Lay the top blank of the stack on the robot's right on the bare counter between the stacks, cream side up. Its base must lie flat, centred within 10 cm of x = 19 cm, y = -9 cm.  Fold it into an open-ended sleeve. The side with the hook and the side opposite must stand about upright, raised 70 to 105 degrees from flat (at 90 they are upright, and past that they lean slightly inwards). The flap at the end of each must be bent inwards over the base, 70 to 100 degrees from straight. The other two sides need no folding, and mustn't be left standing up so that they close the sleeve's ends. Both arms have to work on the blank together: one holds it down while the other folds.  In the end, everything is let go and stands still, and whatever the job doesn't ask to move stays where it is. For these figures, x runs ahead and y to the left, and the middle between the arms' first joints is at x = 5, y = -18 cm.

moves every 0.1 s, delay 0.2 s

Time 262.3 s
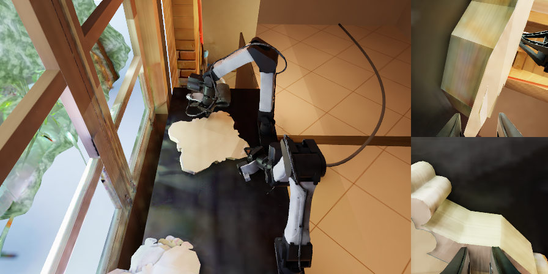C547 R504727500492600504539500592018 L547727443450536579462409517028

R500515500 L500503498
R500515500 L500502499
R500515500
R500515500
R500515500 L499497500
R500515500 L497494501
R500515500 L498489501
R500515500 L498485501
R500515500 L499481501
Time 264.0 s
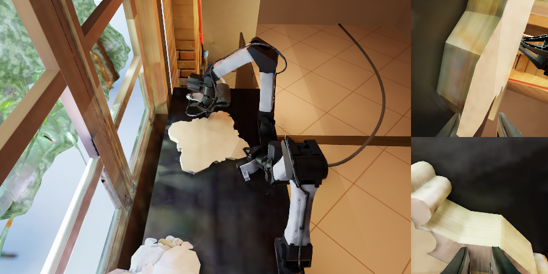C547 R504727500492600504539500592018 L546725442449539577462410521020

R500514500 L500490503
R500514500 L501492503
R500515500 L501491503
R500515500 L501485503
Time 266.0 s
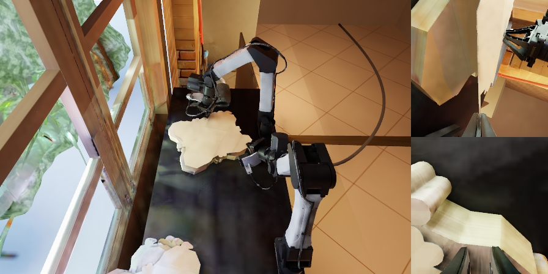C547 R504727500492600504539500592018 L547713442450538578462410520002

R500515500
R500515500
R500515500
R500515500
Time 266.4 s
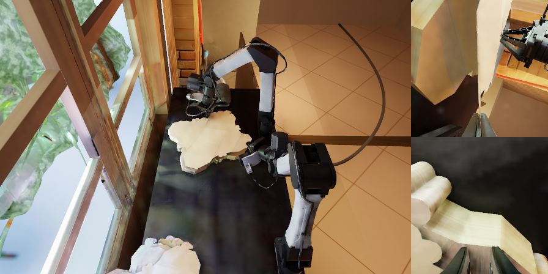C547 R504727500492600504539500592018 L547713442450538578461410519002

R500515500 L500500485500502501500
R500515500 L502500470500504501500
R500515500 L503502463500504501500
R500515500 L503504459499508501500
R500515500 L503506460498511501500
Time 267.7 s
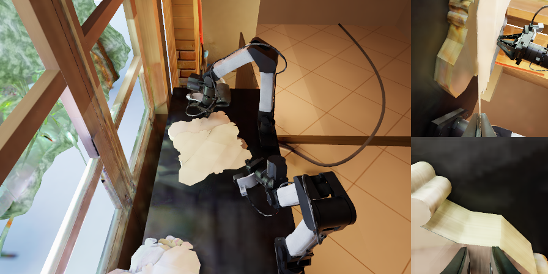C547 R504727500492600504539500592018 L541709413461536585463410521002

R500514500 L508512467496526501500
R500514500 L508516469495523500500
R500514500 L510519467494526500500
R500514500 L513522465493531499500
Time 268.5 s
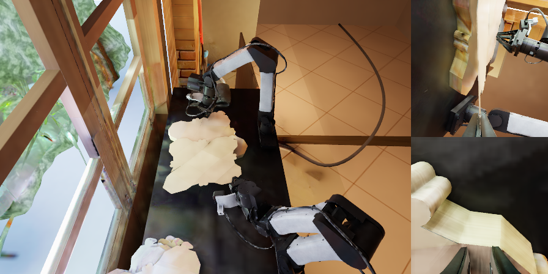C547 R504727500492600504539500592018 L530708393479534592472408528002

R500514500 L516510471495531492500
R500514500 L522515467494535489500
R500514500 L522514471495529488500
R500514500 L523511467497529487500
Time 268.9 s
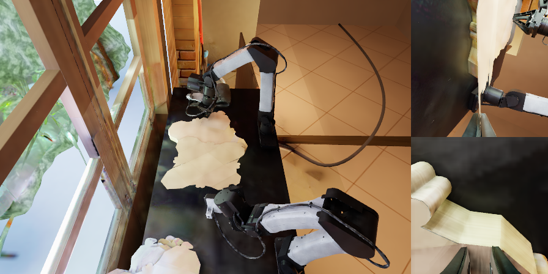C547 R504727500492600504539500592018 L524709384500544590480412543002

R500514500 L525508463497532486500
R500514500 L525504470500525486500
R500514500 L524501468500525486500
R500514500 L524500464498527486500
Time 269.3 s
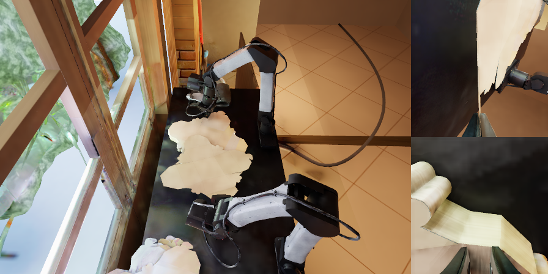C547 R504727500492600504539500592018 L520712376517552584488417554002

R500514500 L517502460495528485500
R500514500 L517502459494528485500
R500514500 L521501461494527484500
R500514500 L522500463494526484500
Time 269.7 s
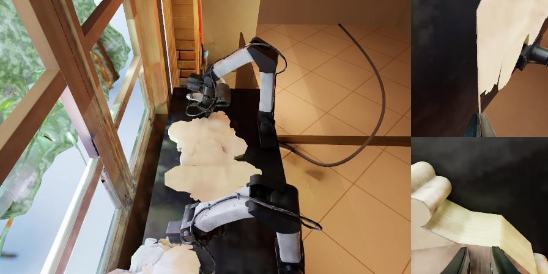C547 R504727500492600504539500592018 L515716364538559572504422562002

R500514500 L526497474496519483500
R500514500 L526497476496516482500
R500514500 L526496479496513481500
R500513500 L522497481496511481500
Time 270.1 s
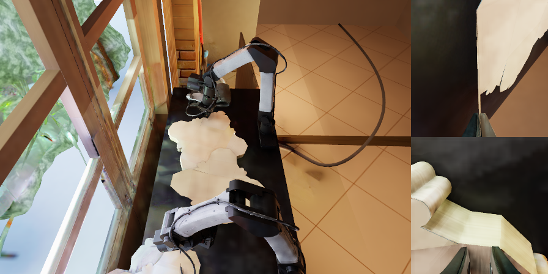C547 R504727500492600504539500592018 L513718355550566556519428567002

R500513500 L523498483496509481500
R500514500 L524497486497508481500
R500513500 L524497488497506481500
R500513500 L524496490498505482500
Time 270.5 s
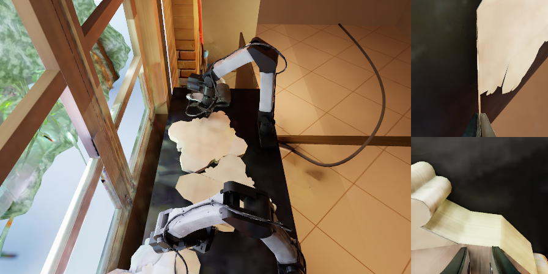C547 R504727500492600504539500592018 L512720350555570545527434570002

R500514500 L524497492498504482500
R500514500 L525498493498503482500
R500514500 L524500494497502483500
R500513500 L524500496498502483500
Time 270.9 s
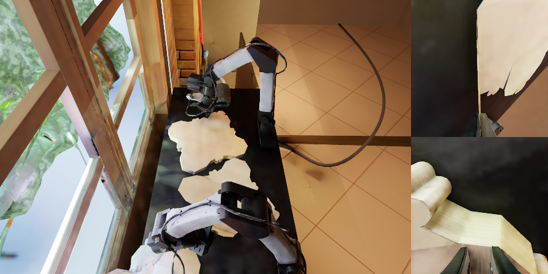C547 R504727500492600504539500592018 L512722348556572540530437572002

R500513500 L524499498499501483500
R500514500 L523498500500500483500
R500513500 L523497501501499483500
R500514500 L523497501501499483500
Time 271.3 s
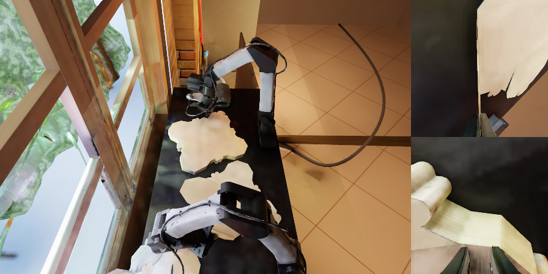C547 R504727500492600504539500592018 L512722346557574536532439573002

R500513500 L523497501501499483500
R500513500 L522495502501499484500
R500514500 L520492502501499487500
R500513500 L517489502502499489500
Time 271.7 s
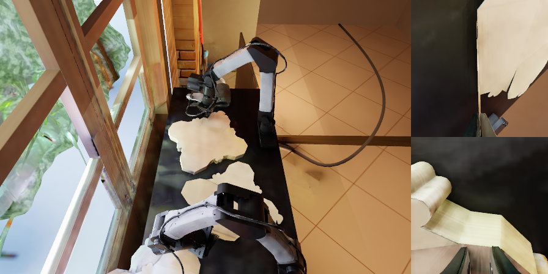C547 R504727500492600504539500592018 L513724346561571536528438573002

R500513500 L515489502502499491500
R500513500 L511491502502499493500
R500513500 L508494502501499495500
R500513500 L506495501501499496500
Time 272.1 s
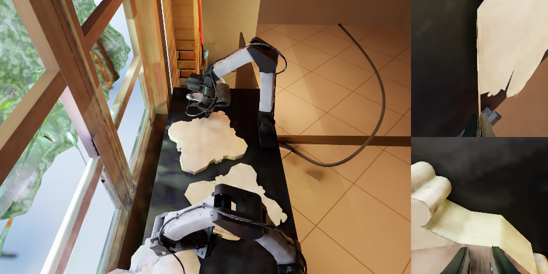C547 R503727500492600504539500592018 L516723346565567536525436573002

R500513500 L506495500500499496500
R500513500 L505495500500500497500
R500513500 L504496500500500497500
R500513500 L504496500500500497500
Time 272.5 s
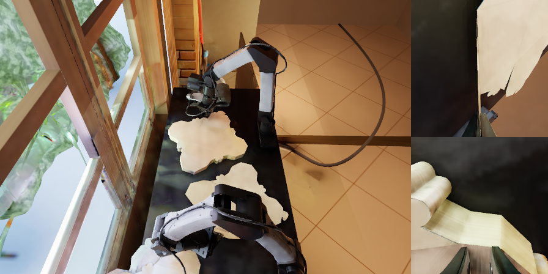C547 R503727500492600504539500592018 L517723347565566537523435573002

R500513500 L504496499500500497500
R500513500 L504496499500500497500
R500513500 L504496499499500497500
R500513500 L504496499499500497500
R500513500 L504496499499500497500
R500513500 L504496499499500497500
R500513500 L504496499499500497500
R500513500 L504496499
R500513500 L504496499
R500498500 L504495499499500497522
R500483500 L504494498499500497522
R500469500 L504494498499500497515
R499468501 L503494498
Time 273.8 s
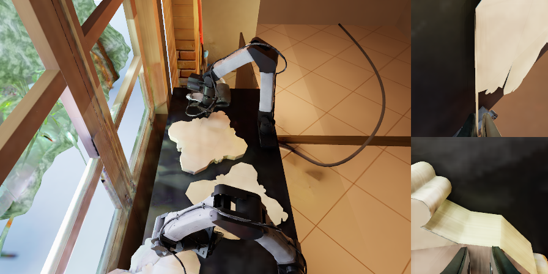C547 R504727500493600504539500592018 L517723347566565538523435572022

R500460496500499503500 L502489494500500497508
R504456491500497502500 L501483490500500497508
R504449488499495502500 L499477486499500497505
R503459489499495502500 L501478487499501497500
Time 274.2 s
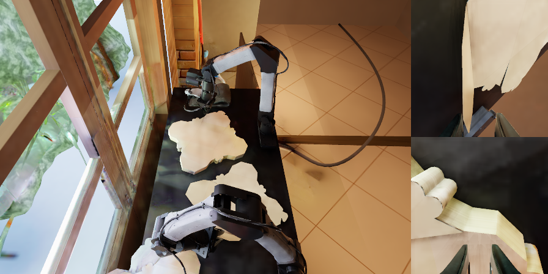C547 R502718500492600504538500592018 L516723346565566538523435572030

R503466475498488501500 L507470488494499500511
R503472460497481500500 L512463490489496504510
R500476449496475501500 L515456497484493509515
R498479448495473503500 L516454504482491514510
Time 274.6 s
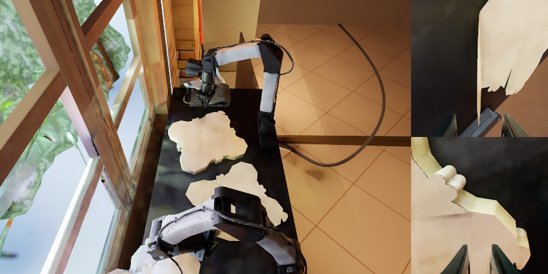C547 R502708498491600503533500594018 L513721344561569539525437573037

R498484450495473504505 L518465515481491516518
R497487451495473504505 L516480524480491517513
R495488450494472505505 L510497528480491521521
R494488449494472505500 L498509531481490528515
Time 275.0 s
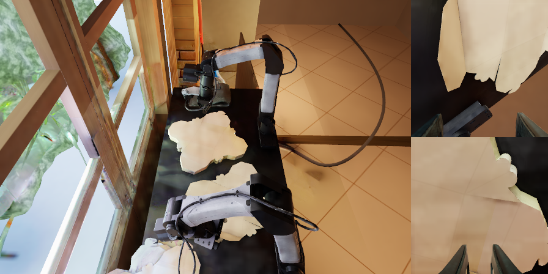C547 R501705481492600496504505600022 L521708348551581529527453584062

R494490449494472505500 L483522525483490535508
R494492449494472504500 L470530521485490540500
R495495451494473503500 L460540513488490541500
R495497453494474502500 L454545510491492542500
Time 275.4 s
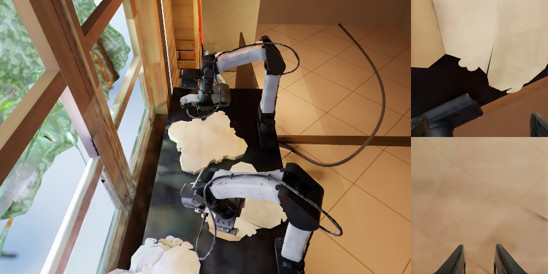C547 R498702467490599489475509596024 L532711355542590509531476592076

R497498463495480501500 L451537511496493539500
R496497461495480501506 L448532510500495536500
R496497458495478502506 L445528509503496535500
R496497451495474502505 L448526508506497531500
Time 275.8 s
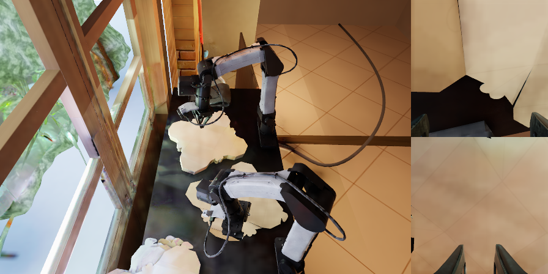C547 R497702456492598483455512588026 L533724352528596495531496595076

R497497448494472502500 L450523509507498527500
R496497448494472501500 L450516514508498525500
R497497448494472501500 L452512516508498524500
R498498448494472501500 L456509516508499522500
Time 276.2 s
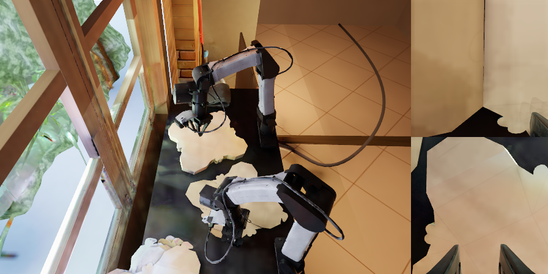C547 R494701441495597478433513573031 L531731349521598493531500595076

R500499448494472500500 L459506515507499520500
R503500462495479500500 L460504515507499519500
R502504463495481499505 L461503514506499519500
R502508461496482499505 L462503514506499519500
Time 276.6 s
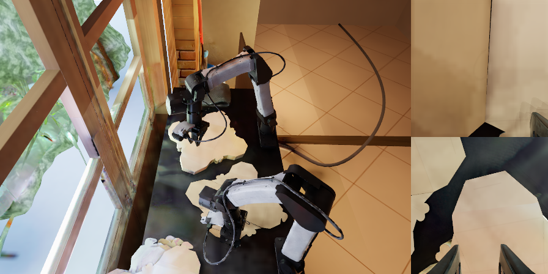C547 R491701429499597474418514555031 L530732350518598494530500595076

R498510456495482500500 L462502514506499519500
R499518454496484499500 L464502514507499517500
R499523457496488499500 L467501514507499515500
R496524459496491500500 L472500514507499514500
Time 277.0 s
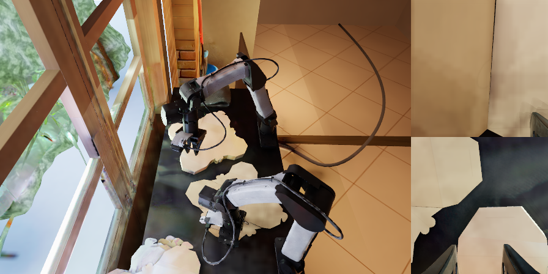C547 R490705417505596472409516539035 L528733350514599494531502595076

R495519466496494501500 L476500513506500512500
R492516468495496502500 L481499512505500509500
R491513470495498503500 L484498511505500508500
R491513471495498503500 L488498509504500506500
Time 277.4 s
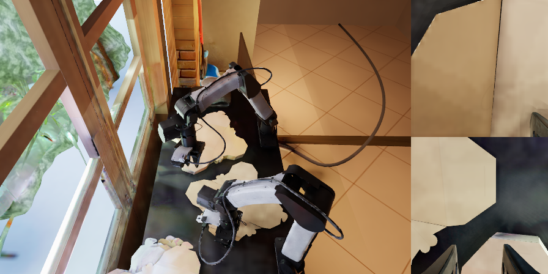C547 R490713410510596474407518533035 L523734351507600496530502595076

R493513473495499503500 L492497506503500504500
R494512475495499502500 L496498504
R495509478495500502500 L499499502
R495508478496501502500
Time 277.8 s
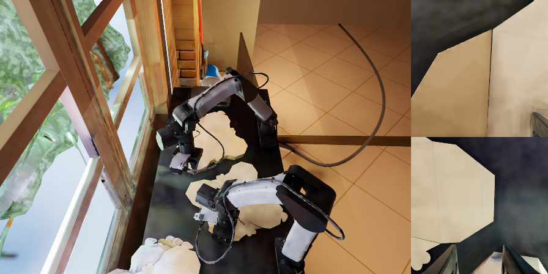C547 R488717406509596474406517531035 L520733353502600499530500595076

R496507478496501502500
R496507478496500502500
R496507479496500502500
R496506482496501501500
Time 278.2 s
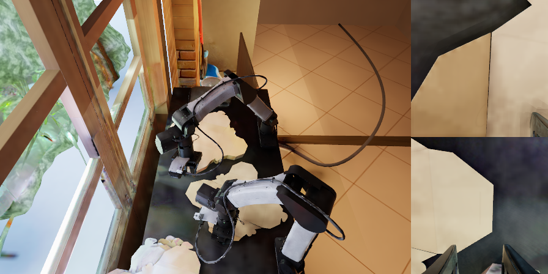C547 R487719403509596473406517531035 L520733353502600499530500595076

R497504484496501501500
R498502485496501501500
R498501485496501502500
R498500485496501502500
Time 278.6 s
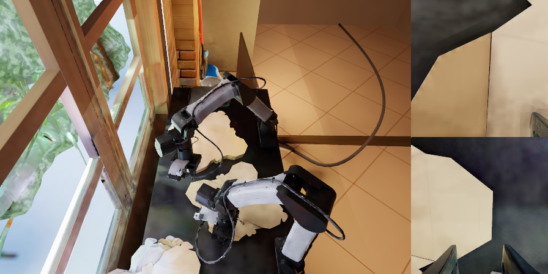C547 R487720403509596473406517531035 L520733353502600499530500595076

R499501485496500501500
R500501487497500501500
R500501491
R499500496
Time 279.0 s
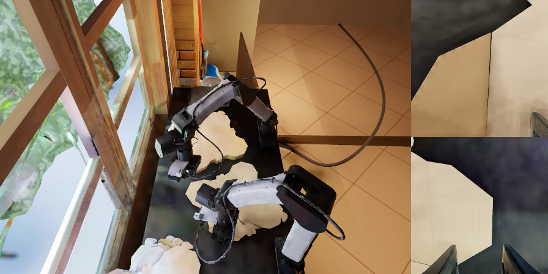C547 R487720400508595471406517530035 L520733353502600499530500595076

hold
hold
hold
hold
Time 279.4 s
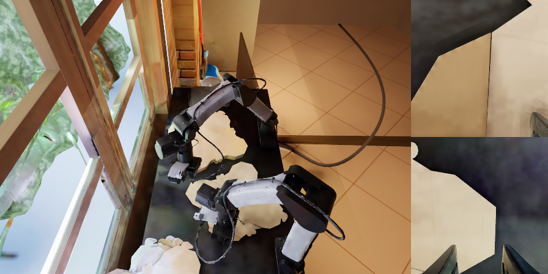C547 R486720398507595470406517531035 L520733353501600499530500596076

hold
L501501500
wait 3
L501508499
L501510499
L501511499
L501512499
L502514499
L503515498
L504514498
L504514498
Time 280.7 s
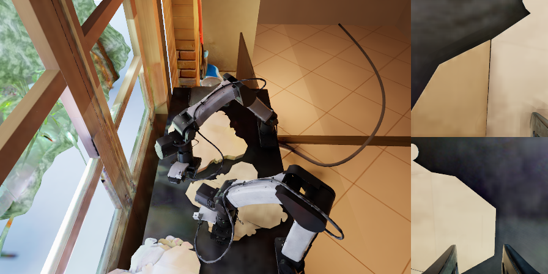C547 R486720398507595470406517531035 L519734354501600500530500596076

L504514498
L504516497
L505517497
L505518497
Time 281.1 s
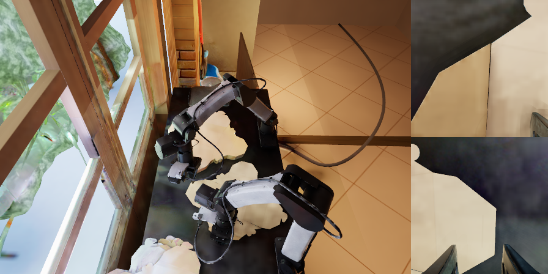C547 R486720398507595470406517531035 L519735354501600500530500596076

L507520496
L507522496
L507524496
L507525496
L507525496
L506525496
L506503496
L505480495
L505462496
L502444497
L503456497
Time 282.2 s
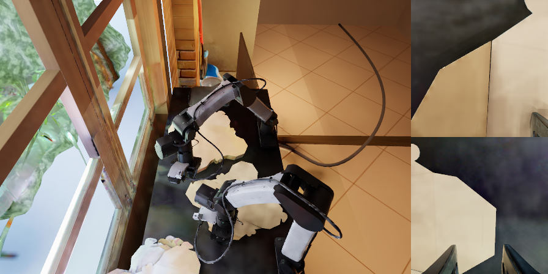C547 R486720398507595470406517531035 L519731354502600499530500596076

L509478493498501497500
L514498490496501494500
L511503492497501495500
L507503495498500497500
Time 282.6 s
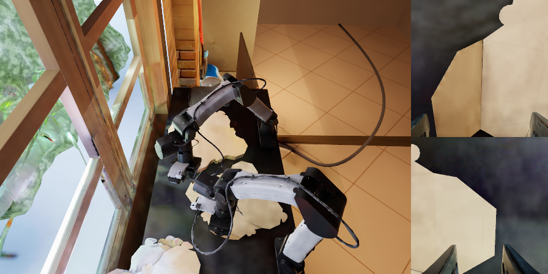C547 R486720398507595470406517531035 L518720354499600501530499596076

L504503496
L504503497
L503503497
L502502498
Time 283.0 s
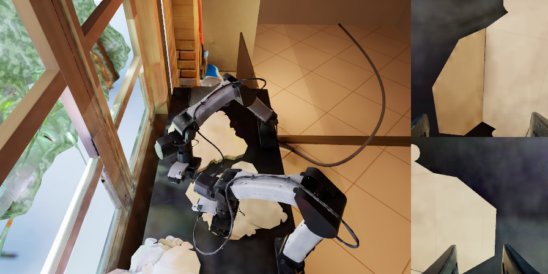C547 R486720398507595470406517531035 L519720354501600500530500596076

L502502498
L502502498
L502502498
L501502499
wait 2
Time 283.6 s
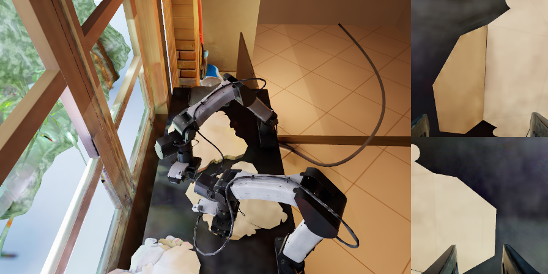C547 R486720398507595470406517531035 L520720353502600499529500596076

hold
L503499506501503500500
L505497512501505500500
L507498517501505500500
L507499520500504500500
L504502517
L501505513
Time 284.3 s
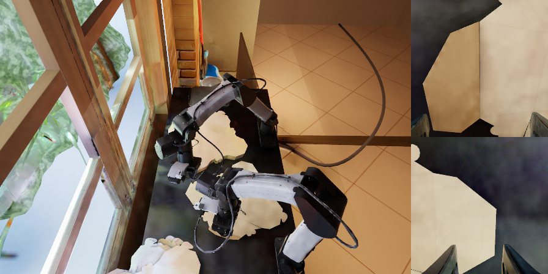C547 R486720398507595470406517531035 L521720356502600499534500594076

L498508509
L497510508502498502500
L496514507502498503500
L495517507502499503500
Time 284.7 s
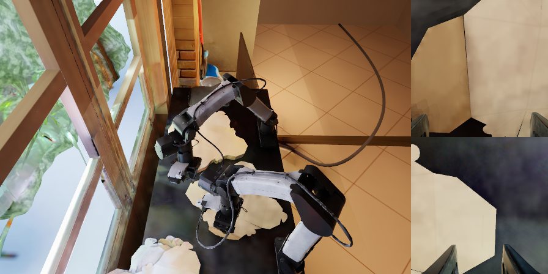C547 R486720398507595470406517531035 L523722357504600498534501594076

L492519505502499503500
L490519503503499503500
L490514504503500504500
L489511503503500504500
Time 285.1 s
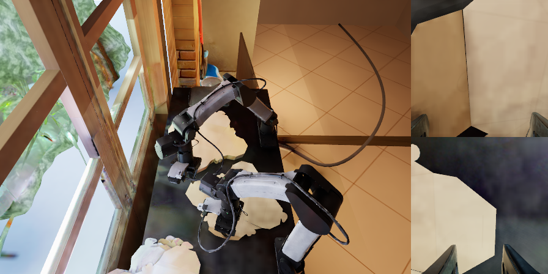C547 R486720398507595470406517531035 L524727356505600497534501594076

L488510502503501504500
L488510500503501504500
L490509501502501503500
L491508502502501503500
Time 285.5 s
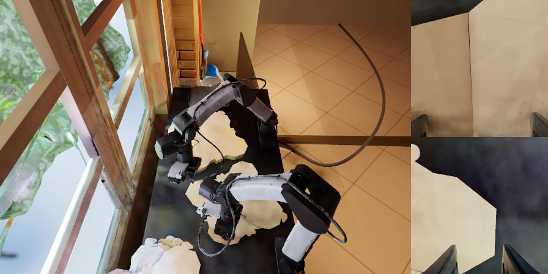C547 R486720398507595470406517531035 L523731355504600498532501595076

L490508502502502503500
L491508501502501503500
L491508502502501503500
L492508504502502503500
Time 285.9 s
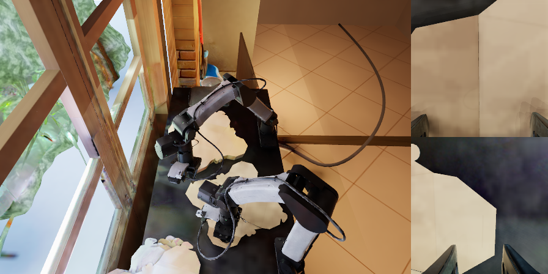C547 R486720398507595470406517531035 L522732354504600498532501595076

L492506505502502503500
L492504505502501503500
L492502505502501503500
L493502505502501503500
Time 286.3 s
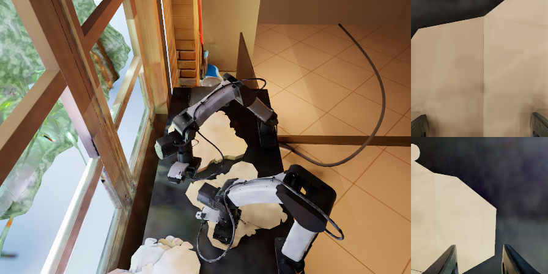C547 R486720398507595470406517531035 L522734353504600498533501594076

L493502504502501503500
L493502504502501503500
L494502504
L496501503
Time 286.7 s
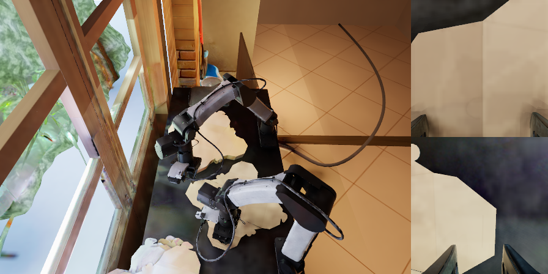C547 R486720398507595470406517531035 L521734354502600499533500594076

L498501502
hold
hold
hold
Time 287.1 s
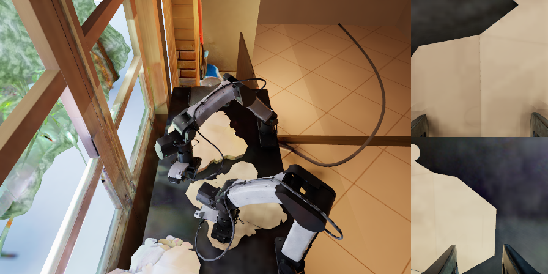C547 R486720398507595470406517531035 L520734355501600500533500594076

hold
L501502499
L501502499
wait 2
L501509500
